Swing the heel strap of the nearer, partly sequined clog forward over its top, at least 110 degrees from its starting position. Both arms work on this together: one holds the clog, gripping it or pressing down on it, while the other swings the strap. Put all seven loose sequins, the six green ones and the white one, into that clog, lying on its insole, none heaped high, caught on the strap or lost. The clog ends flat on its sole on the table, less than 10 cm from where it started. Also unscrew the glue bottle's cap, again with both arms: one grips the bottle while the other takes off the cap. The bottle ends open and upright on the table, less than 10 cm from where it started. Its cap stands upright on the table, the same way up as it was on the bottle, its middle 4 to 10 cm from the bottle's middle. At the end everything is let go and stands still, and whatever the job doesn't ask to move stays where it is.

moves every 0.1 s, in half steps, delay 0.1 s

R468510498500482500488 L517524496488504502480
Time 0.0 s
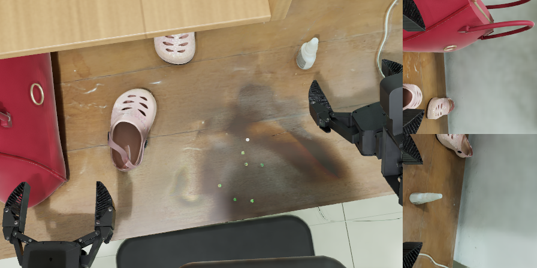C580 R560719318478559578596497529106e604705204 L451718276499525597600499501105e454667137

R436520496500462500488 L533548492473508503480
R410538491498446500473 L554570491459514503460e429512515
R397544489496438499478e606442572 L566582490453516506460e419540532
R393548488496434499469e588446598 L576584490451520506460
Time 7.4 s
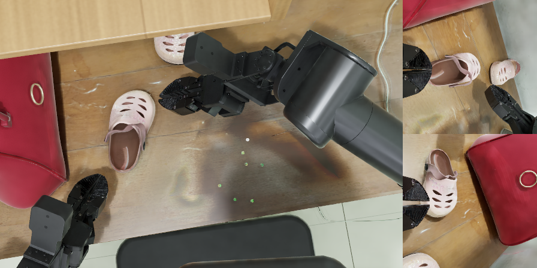C580 R489746309430571503521517596004e595702260 L459743274531565569592499461000e413669157

R542508471476554481500 L430506465508520499500
R544510473476554481505 L456504480506510501500
R559514483477560475505 L477508489
R573520479472570468506
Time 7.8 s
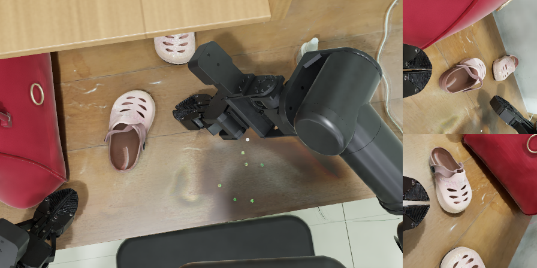C580 R495748305440579513550524583005e589707253 L448744268539561569587500450000e412659153

R584518471466580465500e491516463
R598520462461590461505e508514457
R614524458455598456500e541502467
R628534446448602451500e592470506
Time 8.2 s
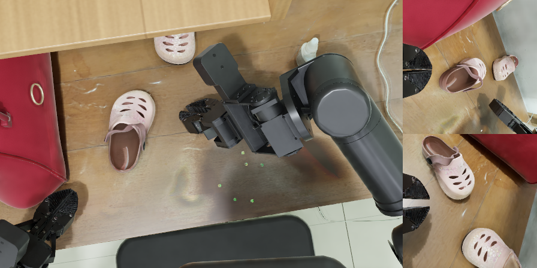C580 R498748305451584523573525563011e589708251 L448744268539561569587500450000e412659152

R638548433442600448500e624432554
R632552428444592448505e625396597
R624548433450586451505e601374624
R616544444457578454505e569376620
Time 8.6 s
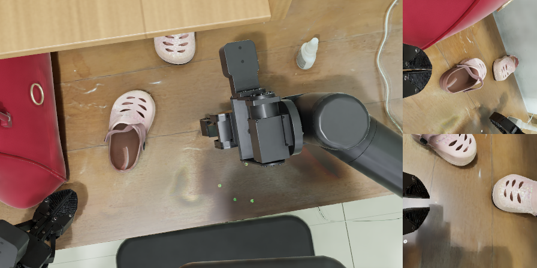C580 R510751299476595519596521518014e601700257 L448744268539561569587500451000e412659152

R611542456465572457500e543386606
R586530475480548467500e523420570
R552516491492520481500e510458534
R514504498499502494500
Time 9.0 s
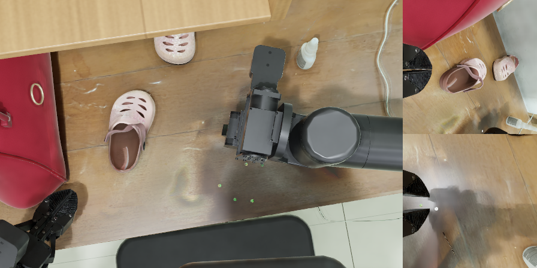C580 R524756293500600505598501481017e608685272 L448744268539561569587500451000e412659152

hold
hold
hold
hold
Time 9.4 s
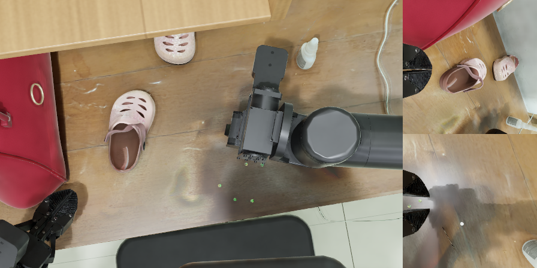C580 R525756293501600505598500480017e608684273 L448744268539561569587500451000e412659152

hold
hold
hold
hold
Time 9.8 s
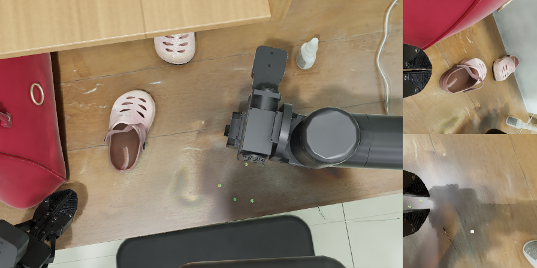C580 R525756293501600505598500480017e608684273 L448744268539561569587500451000e412659152

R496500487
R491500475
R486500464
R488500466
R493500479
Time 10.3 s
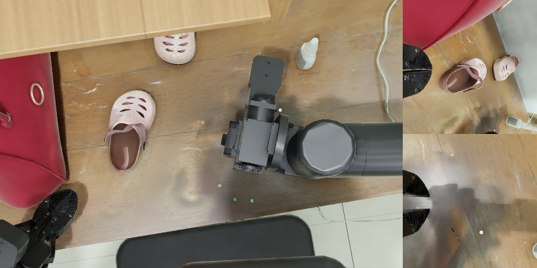C580 R524757288502600505598499480017e607684273 L448744268539561569587500451000e412659152

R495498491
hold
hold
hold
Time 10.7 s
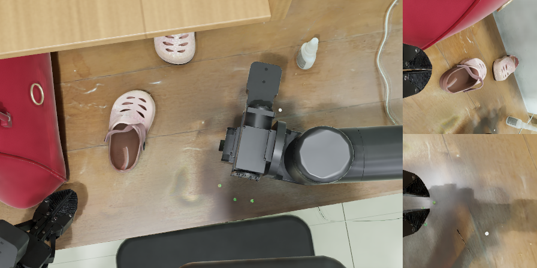C580 R523757287502600505598499480017e607684274 L448744268539561569587500451000e412659152

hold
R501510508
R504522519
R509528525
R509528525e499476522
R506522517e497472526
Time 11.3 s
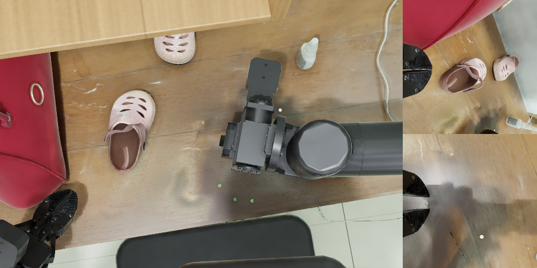C580 R523760289501600504598500481017e607683275 L448744268539561569587500451000e412659152

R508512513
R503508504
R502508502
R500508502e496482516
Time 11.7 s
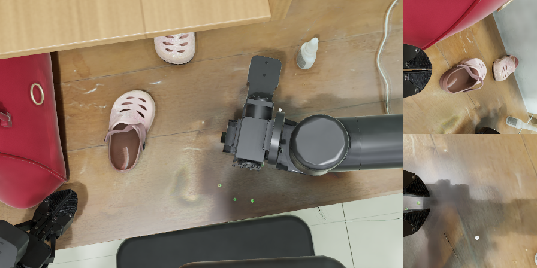C580 R524763291501600505598500481017e606680278 L448744268539561569587500451000e412659152

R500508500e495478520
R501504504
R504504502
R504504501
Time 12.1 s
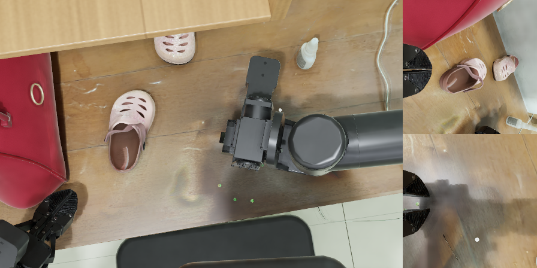C580 R523763291501600505598500481017e605678280 L448744268539561569587500451000e412659152

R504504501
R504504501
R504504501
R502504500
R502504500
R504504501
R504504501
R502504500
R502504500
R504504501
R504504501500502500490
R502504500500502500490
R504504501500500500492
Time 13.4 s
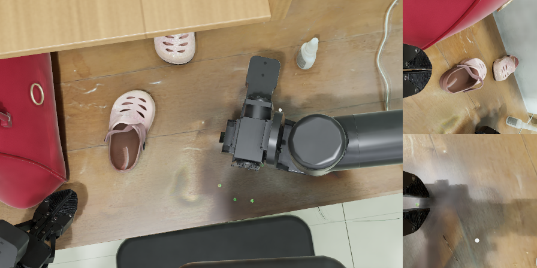C580 R523764291501600505598500480012e605678280 L448744268539561569587500451000e412659152

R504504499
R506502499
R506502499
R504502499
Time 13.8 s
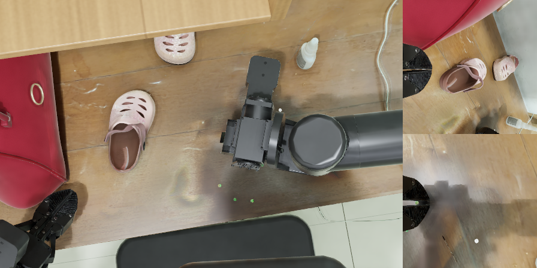C580 R523764291500600505598501481005e606678280 L448744268539561569587500451000e412659152

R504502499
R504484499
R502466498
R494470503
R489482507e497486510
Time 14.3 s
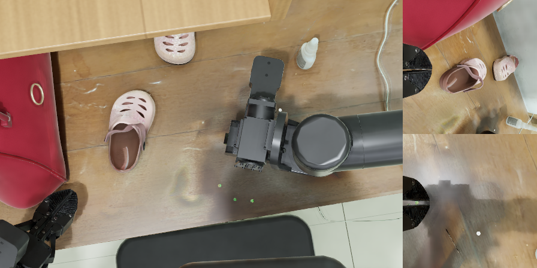C580 R525761290502600504598499480005e606677280 L448744268539561569587500451000e412659152

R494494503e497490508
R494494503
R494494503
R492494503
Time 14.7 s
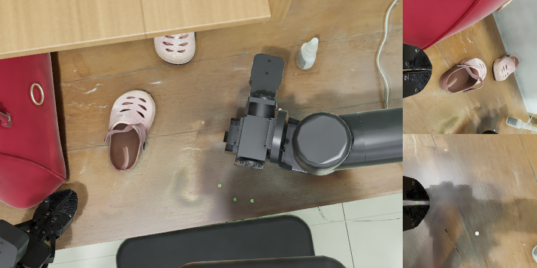C580 R525760291502600505598499480005e606676281 L448744268539561569587500451000e412659152

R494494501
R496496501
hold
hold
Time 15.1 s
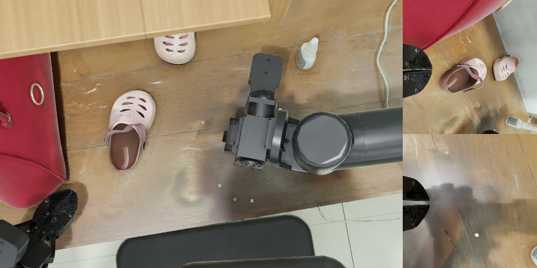C580 R524760291501600505598500480005e606675281 L448744268539561569587500451000e412659152

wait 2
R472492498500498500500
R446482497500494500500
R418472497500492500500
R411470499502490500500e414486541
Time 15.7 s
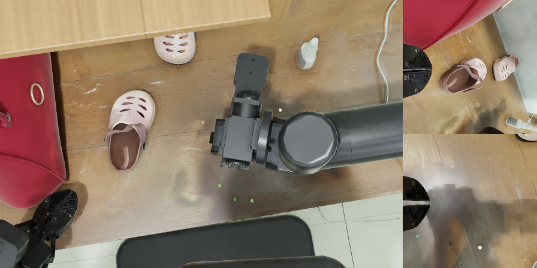C580 R517757290501600505599500483005e600676284 L448744268539561569587500451000e412659152

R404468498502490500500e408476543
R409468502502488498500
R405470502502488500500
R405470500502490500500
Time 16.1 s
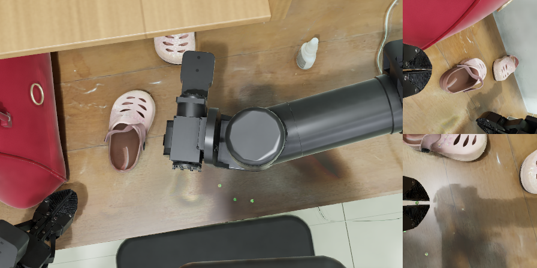C580 R498751289501600505600500491005e582673290 L448744268539561569587500451000e412659152

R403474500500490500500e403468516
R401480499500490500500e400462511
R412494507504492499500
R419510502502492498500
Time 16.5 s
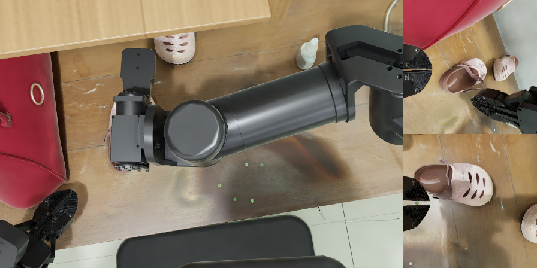C580 R478746288500600505600500498005e564669292 L448744268539561569587500451000e412659152

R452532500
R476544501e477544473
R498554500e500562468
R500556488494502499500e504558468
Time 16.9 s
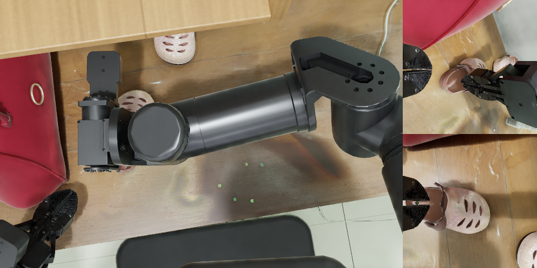C580 R469752290500600507600500502005e554673289 L448744268539561569587500451000e412659152

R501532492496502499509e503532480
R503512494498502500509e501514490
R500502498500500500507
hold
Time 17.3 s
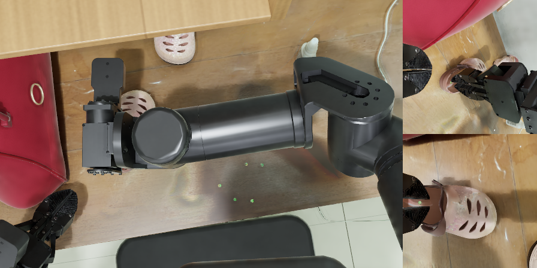C580 R469757289500600505600500501011e554680284 L448744268539561569587500451000e412659152

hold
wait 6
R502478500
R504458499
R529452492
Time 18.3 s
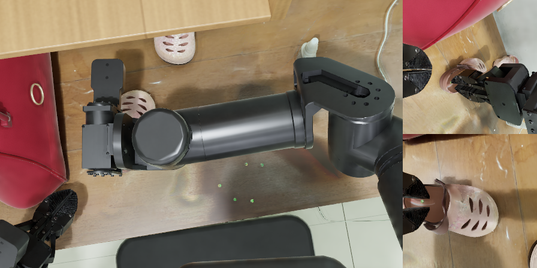C580 R469755288500600505600500501012e556680285 L448744268539561569587500450000e412659152

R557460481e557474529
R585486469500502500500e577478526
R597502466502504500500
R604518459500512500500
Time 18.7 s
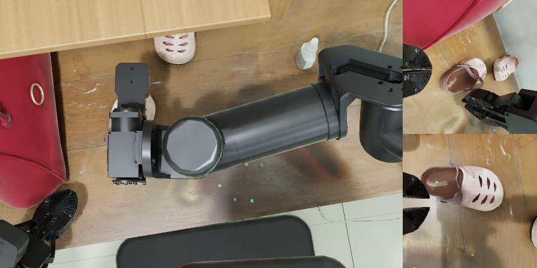C580 R481749284500600506600501499012e566677289 L448744268539561569587500450000e412659152

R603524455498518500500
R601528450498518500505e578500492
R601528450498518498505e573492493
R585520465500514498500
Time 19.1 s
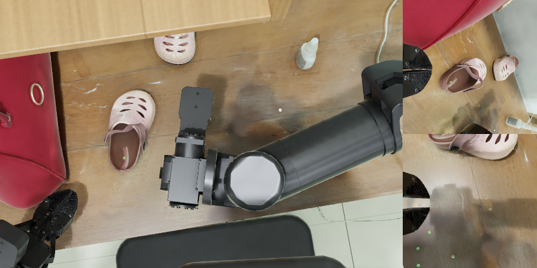C580 R501754275500600506599501487014e583679287 L448744268539561569587500450000e412659152

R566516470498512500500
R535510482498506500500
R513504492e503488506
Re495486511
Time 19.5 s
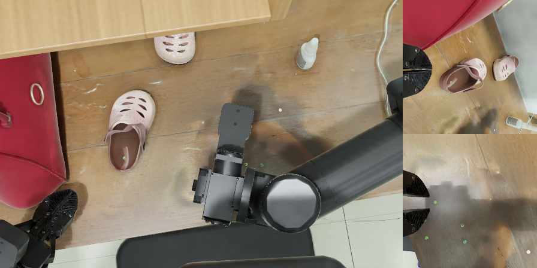C580 R512757271501600505598500480017e592679285 L448744268539561569587500450000e412659152

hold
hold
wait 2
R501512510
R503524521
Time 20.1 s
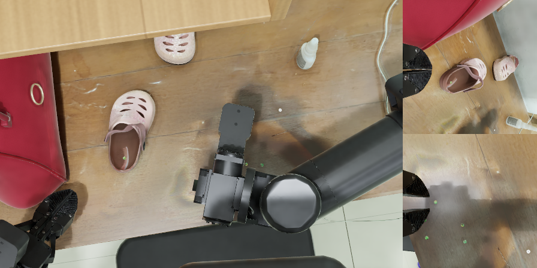C580 R512757271501600505598500481017e591678286 L448744268539561569587500450000e412659152

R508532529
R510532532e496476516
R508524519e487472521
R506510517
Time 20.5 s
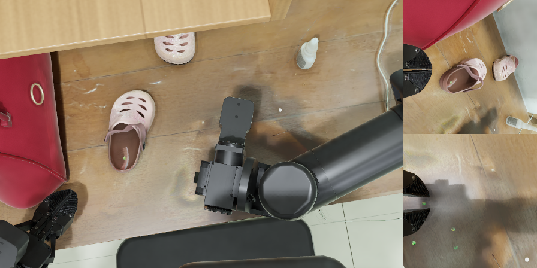C580 R512762275500600504598501480017e591676287 L448744268539561569587500450000e412659152

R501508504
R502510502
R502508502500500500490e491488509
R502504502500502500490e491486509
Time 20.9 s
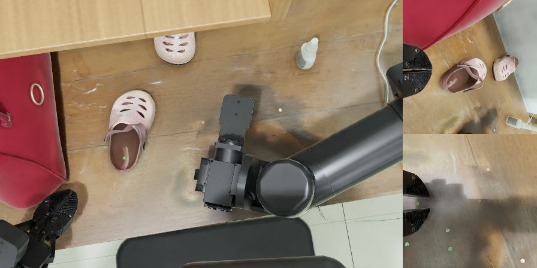C580 R512764276501600505598500480016e590674288 L448744268539561569587500450000e412659152

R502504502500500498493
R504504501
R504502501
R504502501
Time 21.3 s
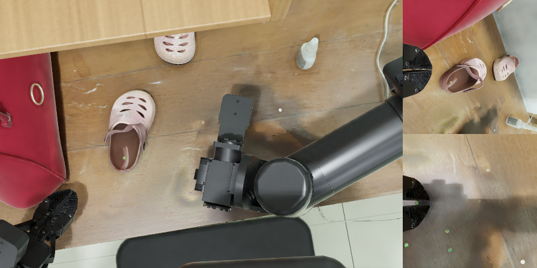C580 R512764276501600505598500481006e589672290 L448744268539561569587500450000e412659152

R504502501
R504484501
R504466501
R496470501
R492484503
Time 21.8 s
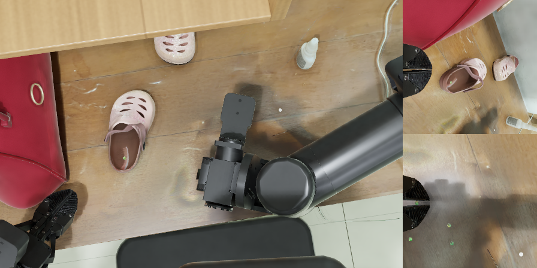C580 R513761276502600504598499480006e589671290 L448744268539561569587500450000e412659152

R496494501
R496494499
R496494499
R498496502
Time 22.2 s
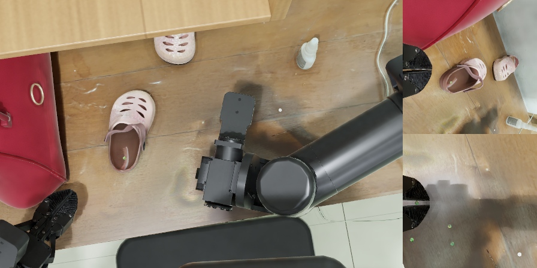C580 R513760276502600505598499480006e589671290 L448744268539561569587500450000e412659152

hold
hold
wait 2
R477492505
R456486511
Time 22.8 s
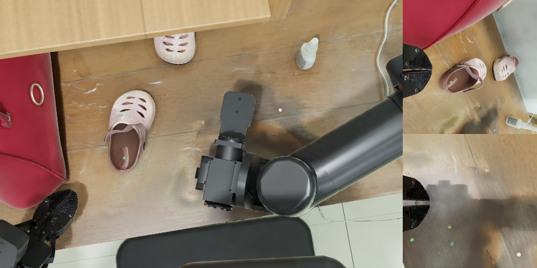C580 R513759276502600505598499480006e588670291 L448744268539561569587500450000e412659152

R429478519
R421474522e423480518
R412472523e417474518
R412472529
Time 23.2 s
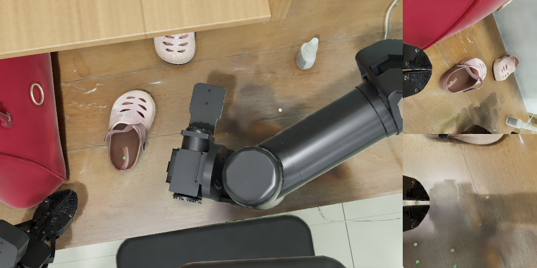C580 R500755278502600504598499480006e577669293 L448744268539561569587500450000e412659152

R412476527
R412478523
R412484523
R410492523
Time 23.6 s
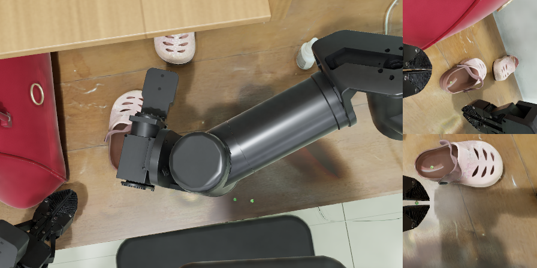C580 R482751283502600504598499481006e563668293 L448744268539561569587500450000e412659152

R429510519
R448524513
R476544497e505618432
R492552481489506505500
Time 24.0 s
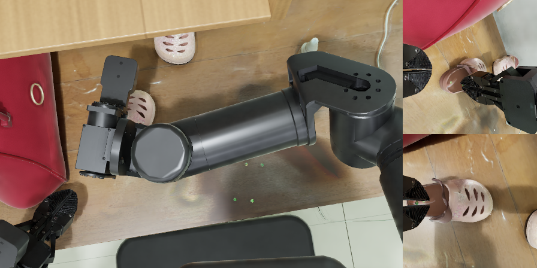C580 R470752288501600508598501482006e554678286 L448744268539561569587500450000e412659152

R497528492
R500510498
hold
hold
